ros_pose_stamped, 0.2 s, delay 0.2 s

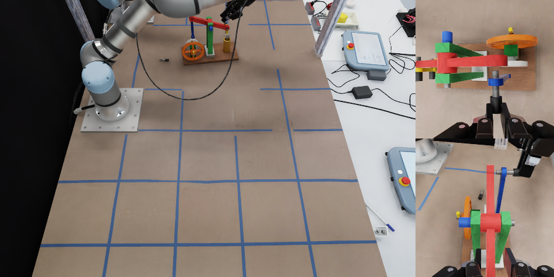R 510 4 214, -72 -9 -68, -13 99 0, 31. L 352 44 231, 28 -15 -95, -96 -14 -26, 13. Camera 426 -1138 1018, 0 51 -86, 100 -1 0
right_pose: {position: {x: 0.5099, y: 0.0045, z: 0.2139}, orientation: {x: 0.061, y: -0.916, z: 0.025, w: 0.396}}
right_gripper: {position: 0.0312}
left_pose: {position: {x: 0.3519, y: 0.0436, z: 0.2313}, orientation: {x: -0.738, y: 0.656, z: -0.154, w: 0.038}}
left_gripper: {position: 0.0130}

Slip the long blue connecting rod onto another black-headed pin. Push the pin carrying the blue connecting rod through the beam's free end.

right_pose: {position: {x: 0.5060, y: 0.0034, z: 0.2082}, orientation: {x: 0.062, y: -0.915, z: 0.026, w: 0.397}}
right_gripper: {position: 0.0306}
left_pose: {position: {x: 0.3516, y: 0.0441, z: 0.2302}, orientation: {x: -0.738, y: 0.656, z: -0.154, w: 0.039}}
left_gripper: {position: 0.0000}
